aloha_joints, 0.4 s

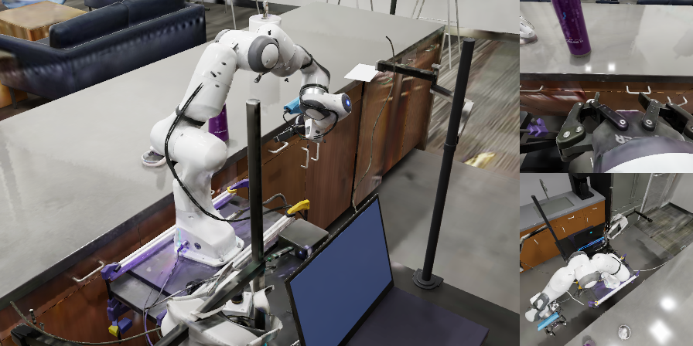R joints -92 36 -7 -107 62 112 41, 604 100 29, -1 79 -61, 100 1 0, 87. Camera -980 -1005 1029, 68 52 -52, 61 -79 0
[-1.599, 0.623, -0.117, -1.864, 1.089, 1.948, 0.708, 0.99]

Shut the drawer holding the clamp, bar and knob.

done
